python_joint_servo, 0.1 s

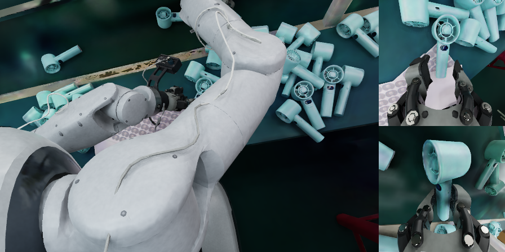R joints -28 -52 12 -53 -54 4 42, 590 -408 46, 53 -29 -80, 44 -71 55, 27. L joints 55 -101 -17 -74 47 36 -50, 278 -242 83, 23 -48 -84, -54 -78 30, 40. Camera 12 -343 800, 24 14 -96, -15 -97 -18
right.servo_j([-0.494, -0.910, 0.210, -0.920, -0.942, 0.069, 0.738])
right.gripper.move(0.027)
left.servo_j([0.952, -1.770, -0.289, -1.299, 0.818, 0.632, -0.873])
left.gripper.move(0.040)

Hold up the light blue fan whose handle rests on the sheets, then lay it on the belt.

right.servo_j([-0.497, -0.911, 0.208, -0.912, -0.945, 0.069, 0.728])
right.gripper.move(0.010)
left.servo_j([0.954, -1.776, -0.290, -1.290, 0.816, 0.628, -0.869])
left.gripper.move(0.041)
